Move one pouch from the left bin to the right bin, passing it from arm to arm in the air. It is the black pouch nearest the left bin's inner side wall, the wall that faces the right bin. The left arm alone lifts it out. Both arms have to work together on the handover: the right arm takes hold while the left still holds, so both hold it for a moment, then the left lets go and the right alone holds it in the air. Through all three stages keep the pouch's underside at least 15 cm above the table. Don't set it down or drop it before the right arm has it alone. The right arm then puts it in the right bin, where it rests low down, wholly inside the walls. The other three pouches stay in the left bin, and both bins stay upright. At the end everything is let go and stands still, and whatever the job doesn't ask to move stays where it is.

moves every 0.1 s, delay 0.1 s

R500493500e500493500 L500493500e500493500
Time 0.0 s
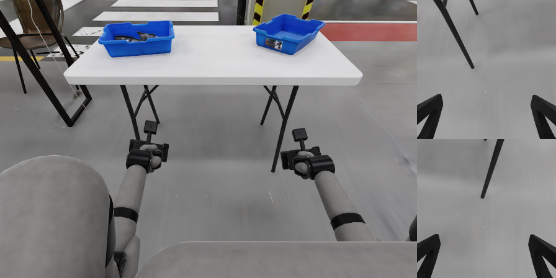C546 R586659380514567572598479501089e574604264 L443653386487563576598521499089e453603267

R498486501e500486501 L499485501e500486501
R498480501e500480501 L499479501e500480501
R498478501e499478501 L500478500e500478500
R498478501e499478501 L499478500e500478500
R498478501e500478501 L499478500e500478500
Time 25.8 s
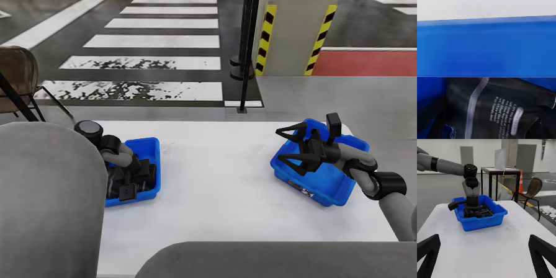C546 R544598340402492518518500598089e595598240 L443654340510599492402509484073e422572275

L502500499500501500485
L500500499500500500485
L500499500500500500492
L500499500500500500492
L500499501500500500492
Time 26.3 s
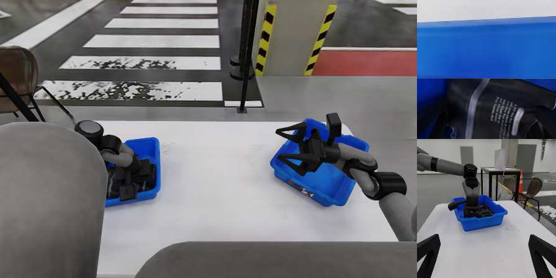C546 R544598340402492518518500598089e595598240 L444654340510599493402509484072e422571275

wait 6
R497499501 L497485505
R494498501 L495471510
R493498501 L494460511
R494497502 L494459506
R494497502 L494461501
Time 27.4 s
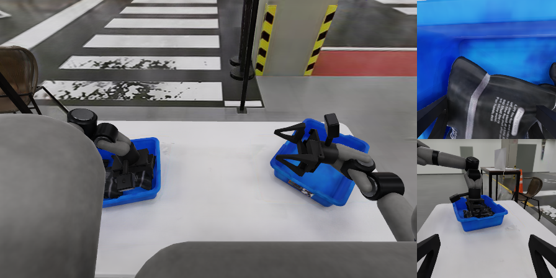C546 R543599341402492518518500598089e595599240 L444643343512599493402511484072e420565277

R495497501 L496476501e493474501
R495497501 L500475502499498500490e496473503
R494497502 L506468501496495497490
R493497502 L506463502496494496490
R493496502 L508469505495491495490
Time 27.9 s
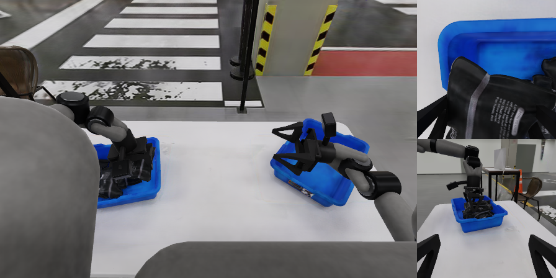C546 R541599341402492518518500598089e595599241 L447630343516598488403514481072e418553278

R492496502 L515478503491489492490
R491496501 L520483501489488490490
R491496501 L525484502490488489490
R491496502 L525483503490488490490
R491496502 L522482504489488490490
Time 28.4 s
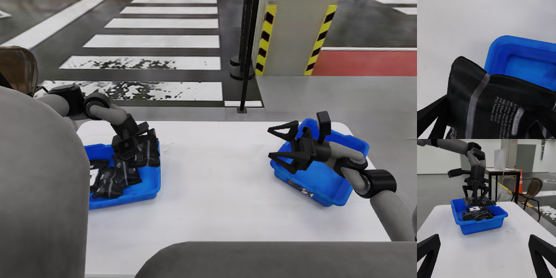C546 R538598342402492518518500598089e594599241 L456619344535591478412524459072e420546282

R491496502 L523483503489489490490
R491496502 L524485502489488490490
R491496502 L524484501489488489490
R492496502 L523484500489489489490
R491496502 L523484500489489490490
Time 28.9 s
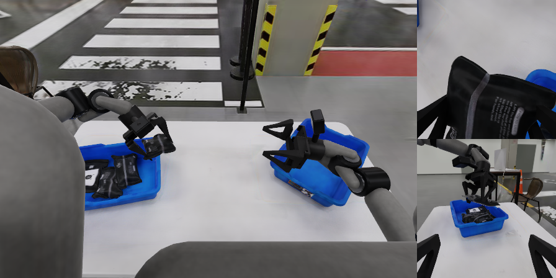C546 R534597342402492518518500598089e593600243 L469611346560575472431530434072e421544284

R491496502 L523484500489489490490e500491499
R491496502 L522483500489488490490e500490498
R492496502 L521481503490487489490
R491496501 L521481503490487489490
R491496502 L521482503489487489490
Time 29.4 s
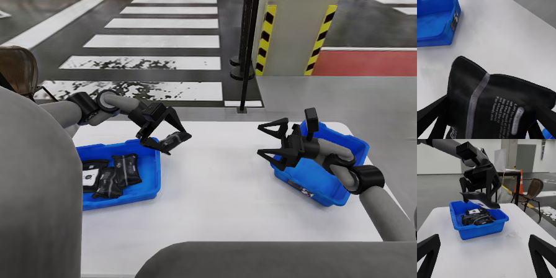C546 R531597343402492518518500598089e593600244 L480604346576559471448527419072e421543283

R491496502 L522484501488487489490
R492496502 L522484502489487489490
R492496501 L521484502489488489490
R491496502 L521483502489488489490
R491496502 L521484502489487490490
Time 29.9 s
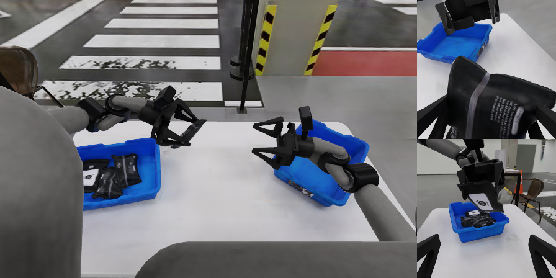C546 R527596344402492518518500598089e592600245 L493594347592535481474516405072e420542281

R491495502 L521485501488487490490
R492496501 L520484502489487489490
R491496501 L520484503489487489490
R494497501 L511491501493492494490
R494496501 L510493500494494495490
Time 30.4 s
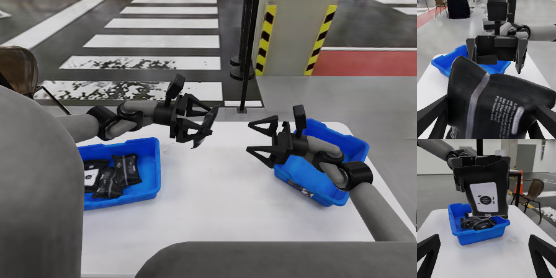C546 R524595344402492518518500598089e591601246 L504587348599516494494502400072e419541279

R495496502 L511492502492492494490
R494496501 L513491500492492493490
R496497501 L507495499495495496490
R496498501 L504497500496496497490
R496497501 L504497501495495497490
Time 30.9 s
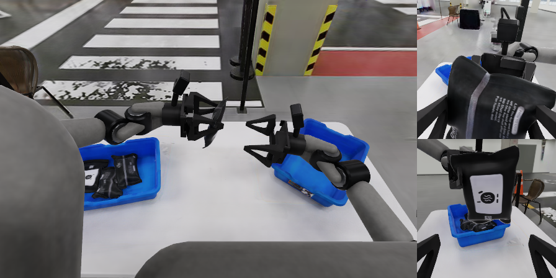C546 R523595345402492518518500598089e591601246 L508583349600507503504494400072e418541278

R496497501 L506496499495495497490
R496498501 L505497499495496497490
R496497500 L504497500495496497490e498504497
R496497501 L505497501495496497490
R496497501 L504498500496496497490
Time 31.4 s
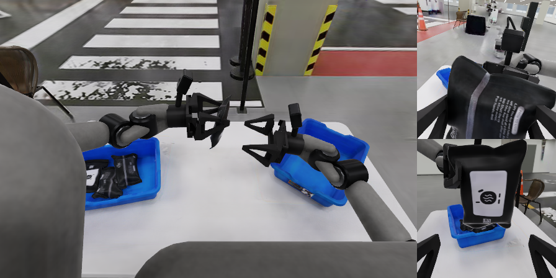C546 R522595345402492518518500598089e590601247 L512581349600503508508487401072e418542278

R497498501 L501499501498497499490
R498498500
R498498500
R498498500
R498499500
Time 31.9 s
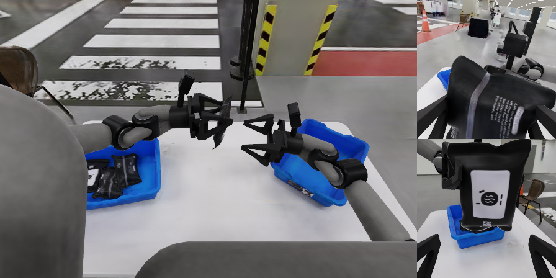C546 R521594345402492518518500598089e590601247 L513581349599501511511485402072e418543277

R499498500
hold
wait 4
R488495504
R479491507500501498500
R476488507
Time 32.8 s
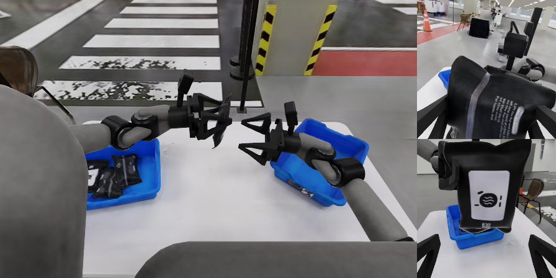C546 R517593346402493519519501598089e589601249 L512581349599501511511485402072e418542277

R486490505502501499500
R488496504
R488499503
R488498502
R491499503
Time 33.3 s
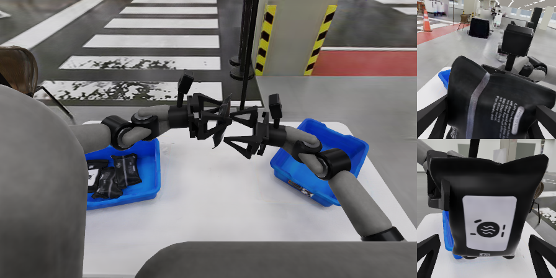C546 R510590348402493519519498598089e587602252 L512581349599501511511485402072e418542277

R492500502
R493501502
R494502503
R493502503
R496501502
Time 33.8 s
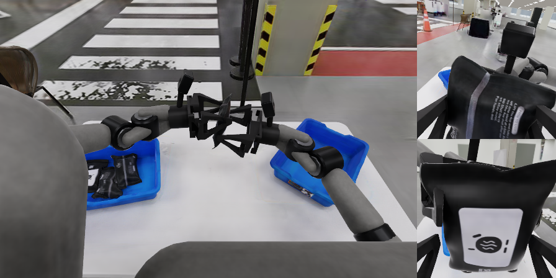C546 R506589349402493519519498598089e586602254 L512581349599501511511485402072e418542277

R498501501499501499492e503497502
R500502501499501499492e504496501
R500502500499500500485
R501501500499499500485
R500500499500499500485
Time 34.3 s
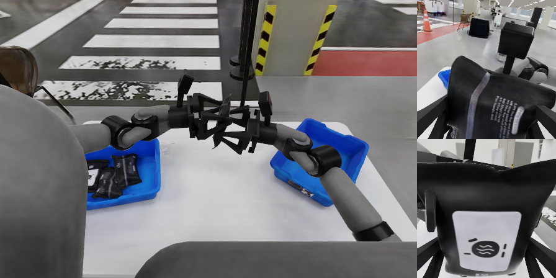C546 R505590349402494520520498598071e586602255 L512581350599501512512485402072e418542277

R500500500500500500485
R500500500500500500485
R500501499500500500492
R500501499500500500492
R500501500500500500492
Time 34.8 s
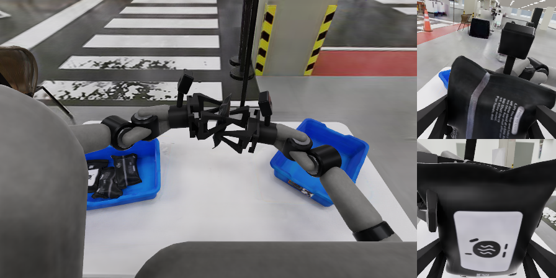C546 R505590349402494520520498598070e586601255 L512581350599501512512485402072e418542277

hold
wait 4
L500498500500500500519
L500498500500500499519
L500499500500500500514
R500497499
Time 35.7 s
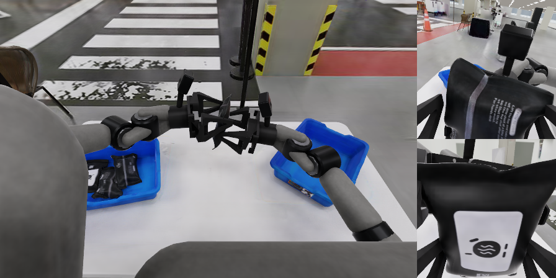C546 R505590349402494520520499598070e587601255 L512581350599501512512485402089e417542277

R500497499
R500497500
hold
R514500498 L485499498
R527502496500499498490 L470498496
R530501496 L465499496
R526505498500497494490 L465500496
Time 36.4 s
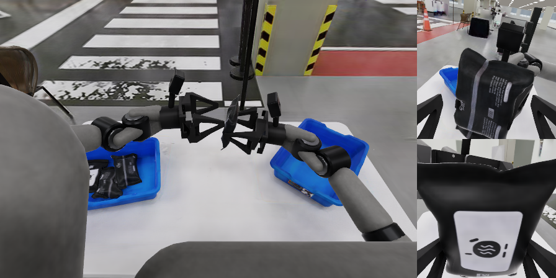C546 R512591349402496520520498598070e589600254 L506581348599502512512484402089e416540274

R528508501501496489490 L464499496
R529508504501497488490 L464499498
R530508506502496487490 L478500500
R531511507502495485490 L493500500
R527508508502497487490
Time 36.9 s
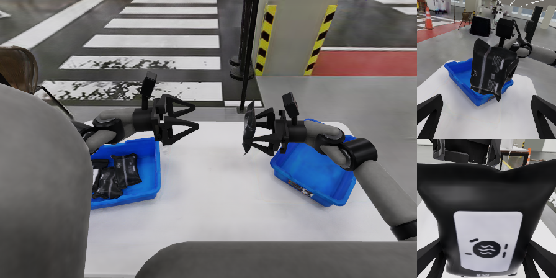C546 R525596349402514513512494599070e597594254 L492581347599503512512484402089e413536269

R526506507502497487490
R530510506502496485490 L500498500
R528508507502498488490 L500498500
R527505507502497488490
R530509506502495485490
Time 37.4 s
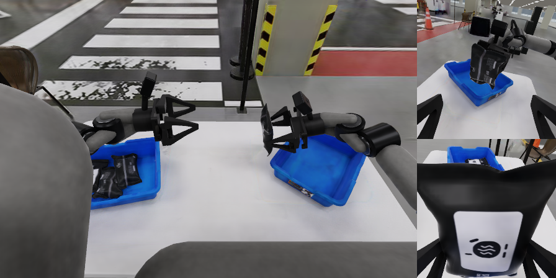C546 R540602352407537508504488599070e605585259 L492581347599502512512484402089e413536269

R527508507502497487490
R526506507502497488490
R530509507502496485490
R526507507502497487490
R524506505502496488490e510477509
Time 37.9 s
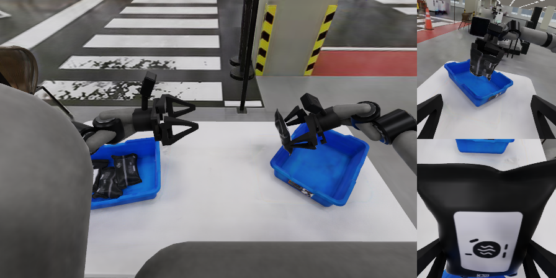C546 R555607356419559506496484599070e609578262 L492581347599502512512484402089e413536269

R529511505501495486490e510474511
R528508506501497488490
R526504507502497488490
R529508506502495485490
R526508505501497488490e504479509
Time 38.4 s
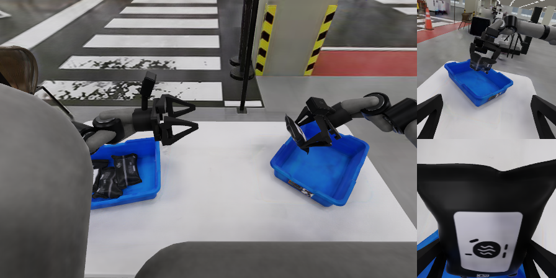C546 R567612358432574502486484598070e611570266 L492581347599502512512484402089e413536269

R526506506501497488490e504478510
R531507509502496486490
R527504509502497488490
R523505507502497489490
R525510506502495486490e499484510
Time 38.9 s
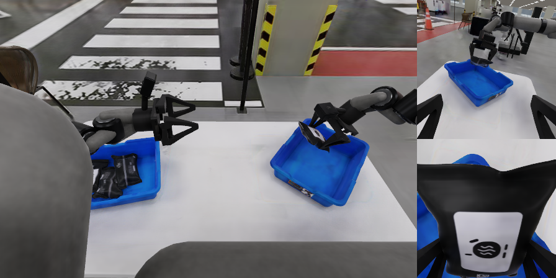C546 R583617362453588501476486596070e612563271 L492581347599502512512484402089e413536269

R523508505501497489490e500483509
R524505508503497488490
R531507511504496485490
R523507508502497489490
R510518505501497491490e495497508
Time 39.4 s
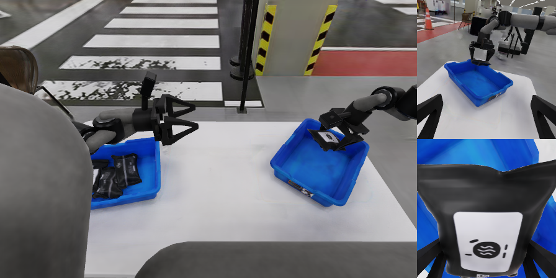C546 R597623364475597500468491594070e611560274 L492581347599502512512484402089e413536269

R508527505502496489490e493500509
R508528505502497489490
R503529504502497491490
R498532503502497493490
R495532501501498494490
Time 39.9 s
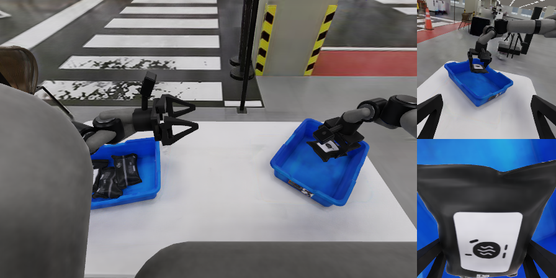C546 R602637366495600503461495592070e608562278 L492581347599502512512484402089e413536269

R495526499500498496490
R495522499
R497517501
R496514501501500500490
R496511501
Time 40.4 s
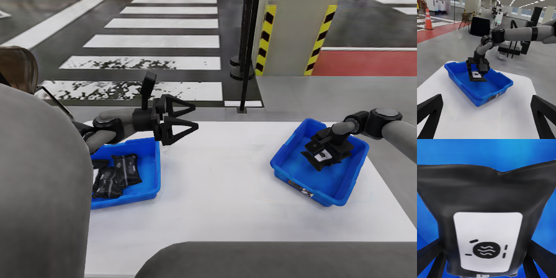C546 R602647366499600503459497591070e604566279 L492581347599502512512484402089e413536269

R497509501
R498509500
R497508500
R497508500
R497508501
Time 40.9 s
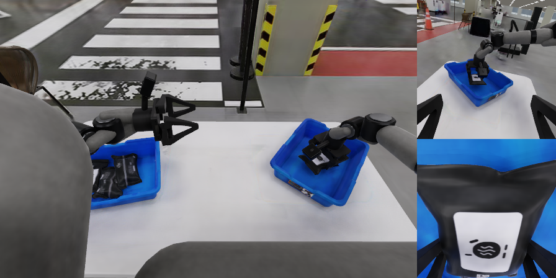C546 R602651366500600503459497591070e603568280 L492581347599502512512484402089e413536269

R497505501
R497501501
R498499502
R498499502
R498499502
R498499502
R498499501
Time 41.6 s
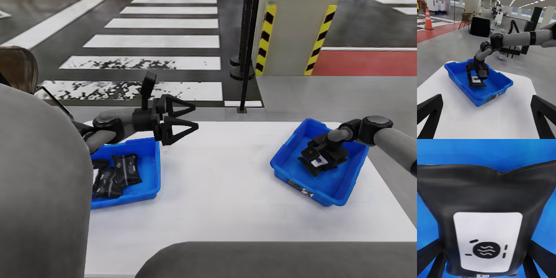C546 R601653366500600503459497591070e602569281 L492581347599502512512484402089e413536269

hold
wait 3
R500499501500500499520
R501499500500500499520
R500499500500500499515
hold
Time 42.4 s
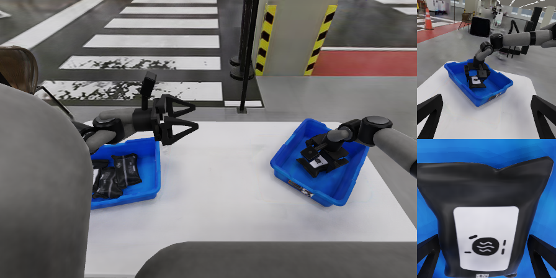C546 R601653366499600503459497591088e602569281 L492581347599502512512484402089e413536269

hold
hold
hold
R500478500
R500457500
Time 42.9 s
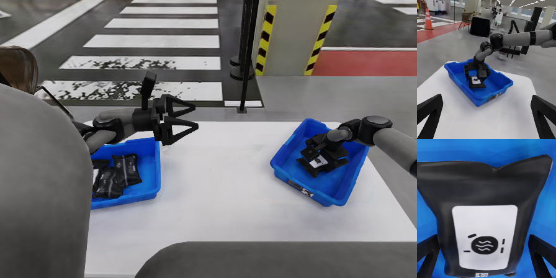C546 R600652365500600503460497591088e603567280 L492581347599502512512484402089e413536269

R503447498
R507444501
R505446500
R504447499
R504466499
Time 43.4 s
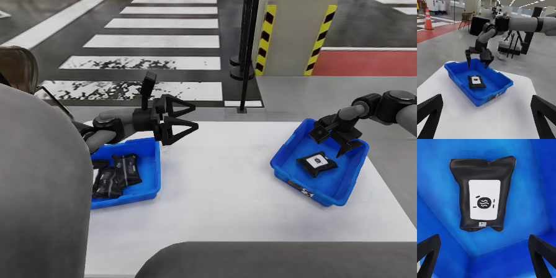C546 R600627365499600502459498591088e610558276 L492581347599502512512484402089e413536269

R504486500
R501497500
hold
hold
hold
hold
